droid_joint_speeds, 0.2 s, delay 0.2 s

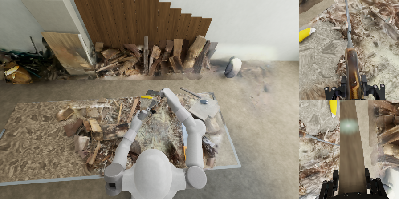R joints 88 11 -89 -44 4 37 56, 691 -103 266, 50 2 -87, 86 -10 50, 46. L joints -40 1 37 -54 -15 45 -12, 606 -17 69, 54 -39 -75, -59 -81 0, 28. Camera 69 23 1331, 47 0 -88, -1 -100 0

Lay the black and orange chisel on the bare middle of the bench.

[0.00, 0.00, 0.00, 0.00, 0.00, 0.00, 0.00, 1.00, -0.01, 0.02, 0.03, 0.00, -0.04, 0.00, 0.02, 1.00]
